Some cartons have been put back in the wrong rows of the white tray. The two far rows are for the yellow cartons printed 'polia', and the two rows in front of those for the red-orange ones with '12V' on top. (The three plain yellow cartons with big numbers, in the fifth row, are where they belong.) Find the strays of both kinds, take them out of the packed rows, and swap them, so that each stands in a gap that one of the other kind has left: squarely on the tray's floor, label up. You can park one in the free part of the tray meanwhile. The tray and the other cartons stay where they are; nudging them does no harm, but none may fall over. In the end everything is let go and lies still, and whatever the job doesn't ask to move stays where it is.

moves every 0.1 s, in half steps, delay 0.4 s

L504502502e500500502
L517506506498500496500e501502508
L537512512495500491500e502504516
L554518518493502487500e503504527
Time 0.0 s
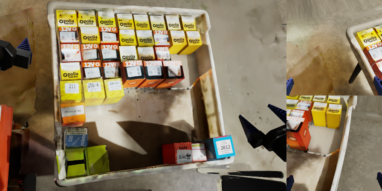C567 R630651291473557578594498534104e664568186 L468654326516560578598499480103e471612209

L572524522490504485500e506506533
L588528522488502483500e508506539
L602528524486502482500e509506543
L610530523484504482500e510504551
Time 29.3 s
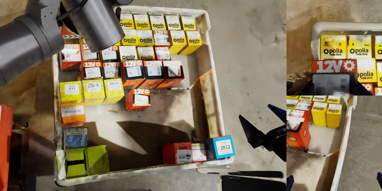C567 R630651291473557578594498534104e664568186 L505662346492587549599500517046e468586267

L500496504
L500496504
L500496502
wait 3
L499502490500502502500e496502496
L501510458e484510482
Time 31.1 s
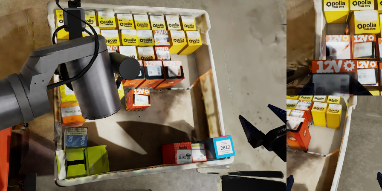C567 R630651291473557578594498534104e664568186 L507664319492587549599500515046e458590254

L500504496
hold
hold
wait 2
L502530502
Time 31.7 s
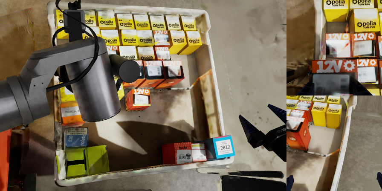C567 R630651291473557578594498534104e664568186 L507665319492587549599501515046e458591254

L502560502
L496560498
L494558497
L498566502
L496548496
L496546498
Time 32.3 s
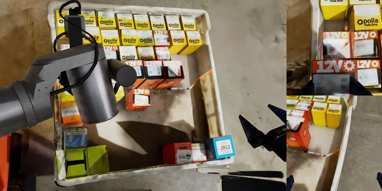C567 R630651291473557578594498534104e664568186 L507672319492587549599500515046e459593253

L500560502
L497550494
L492528497
L498520504
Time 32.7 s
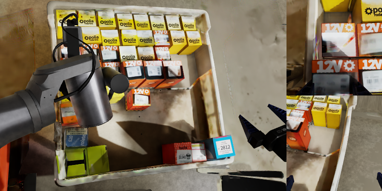C567 R630651291473557578594498534104e664568186 L507682319492587549599500515046e463597251

L500516500500500498514
L498506498500500500510
L498500500500500500505
hold
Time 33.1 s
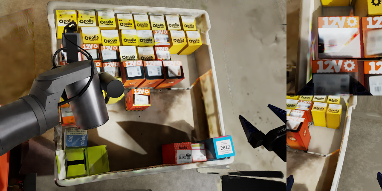C567 R630651291473557578594498534104e664568186 L507691319492587549599500515046e466600251

L500494498
L500486498
L500474498
L500466500
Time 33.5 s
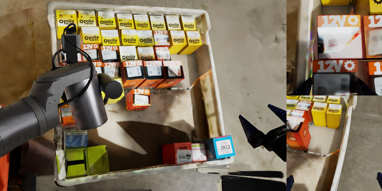C567 R630651291473557578594498534104e664568186 L507692319492587549599500515056e466600250

L519444508500500500514
L539426514500500500514
L550416522502502498508
L550418520
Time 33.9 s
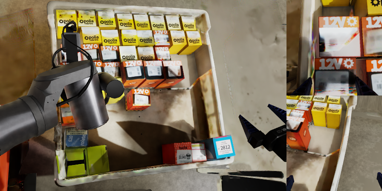C567 R630651291473557578594498534104e664568186 L507687319492587549599500515056e465599252

L550418520
L550418518
L531452512
L511486505
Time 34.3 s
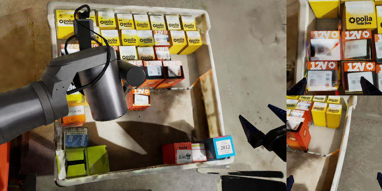C567 R630651291473557578594498534104e664568186 L514674321492587549599500515070e465596256

L498502498
L498502498
hold
hold
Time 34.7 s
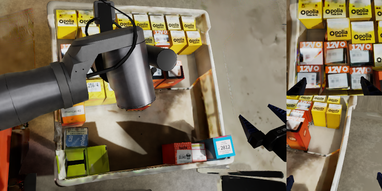C567 R630651291473557578594498534104e664568186 L521661325493586550599500515070e470593262

hold
L506508501e508502503
L527526507498502498500e525506511
L554544518e546508519
L570558524502506498500e564508525
L577566527504510500500e573508526
L575564529506510503500e580504525
L569554530508512503500e578500521
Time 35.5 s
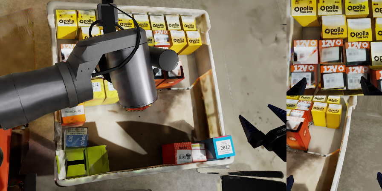C567 R630651291473557578594498534104e664568186 L527666326494587549599499514070e475594264

L557542529509512505500e569498516
L541528525507508505500e557496511
L526514517506506503500e534498506
L507504511e512498501
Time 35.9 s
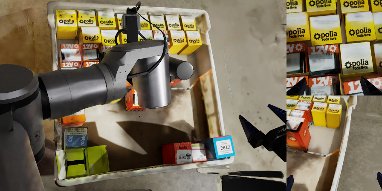C567 R630651291473557578594498534104e664568186 L544679331499585552600498506070e489596268

hold
hold
hold
hold
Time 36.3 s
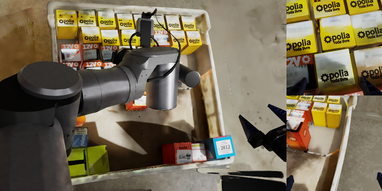C567 R630651291473557578594498534104e664568186 L550683334499583555600500501070e498595270

L501500506500500500484
L501502510500500500484
L499502508500500500491
L499502508
L501504510
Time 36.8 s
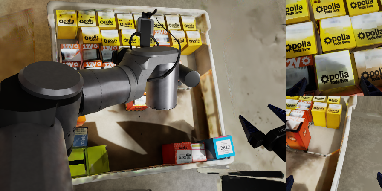C567 R630651291473557578594498534104e664568186 L550683335499583556600500501063e498595270

L499504508
L499506506
L499508508
L499506506
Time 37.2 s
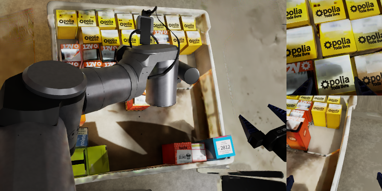C567 R630651291473557578594498534104e664568186 L550684337499583556600500501055e499595270

L500508504
L502510502
L500508502e506494505
L498510500e506494505
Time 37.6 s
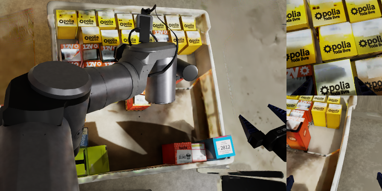C567 R630651291473557578594498534104e664568186 L549685339499583556600500501055e501595270

L500510500
L500514498
L500514498
L498510498
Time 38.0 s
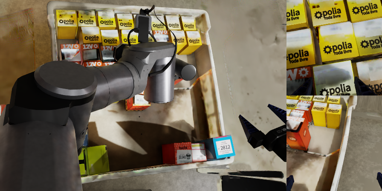C567 R630651291473557578594498534104e664568186 L550687339499583556600500501055e502595270

L498510496
L498512496
L499514494
L497516492
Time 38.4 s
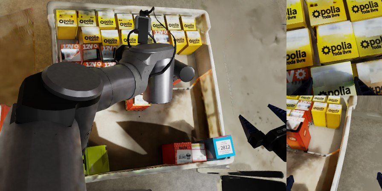C567 R630651291473557578594498534104e664568186 L550689339500583556600500501054e504595270

L497514490
L500500500500500500500
hold
hold
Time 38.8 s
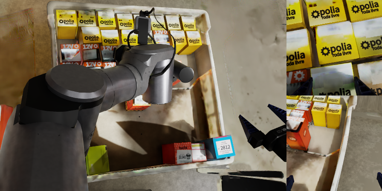C567 R630651291473557578594498534104e664568186 L550690340499582557600500501054e505595270

hold
L500504496498500500511
L501506494496498500511
L501510494498498500506
L499512494
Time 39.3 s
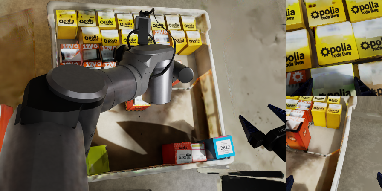C567 R630651291473557578594498534104e664568186 L550690340500582557600500501054e505595270

L499516492498500500496
L497520488
L495516487498498500479
L493512487498498500481
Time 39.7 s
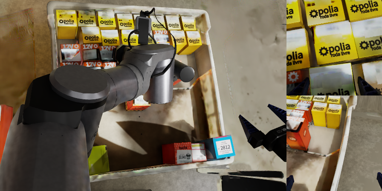C567 R630651291473557578594498534104e664568186 L551690340499583556600500501063e506595270

L495510489498498500489
L495510489498500500492
L495502493498500500492
L494496497498498500493
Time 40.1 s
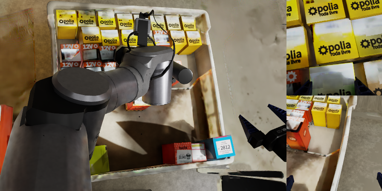C567 R630651291473557578594498534104e664568186 L551692340500582557600500501049e506596269

L496468500e480478520
L496440502e465468528
L503426506
L510428503
